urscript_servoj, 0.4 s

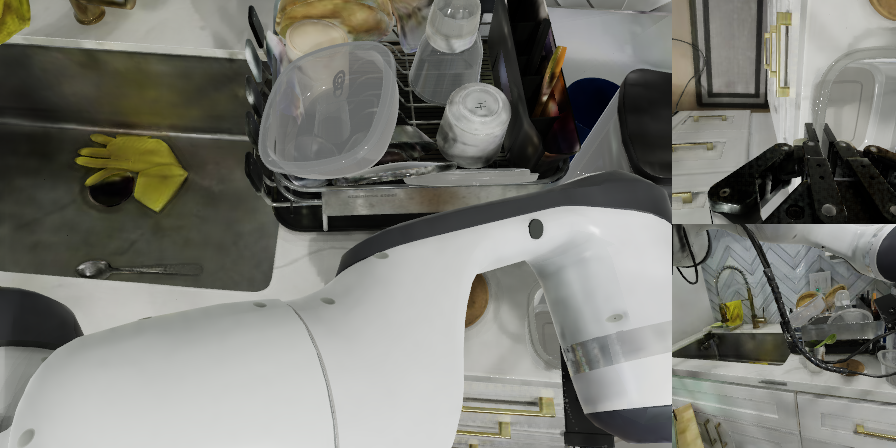R joints -31 33 -4 -80 11 116 15, 619 -391 308, 10 7 -99, 81 57 12, 9. Camera 313 -261 963, 35 29 -89, 64 -77 1
servoj([-0.5460, 0.5791, -0.0741, -1.3878, 0.1938, 2.0304, 0.2580])
rq_move(228)

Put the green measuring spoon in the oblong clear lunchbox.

servoj([-0.5455, 0.5640, -0.0780, -1.3798, 0.1940, 2.0077, 0.2619])
rq_move(166)
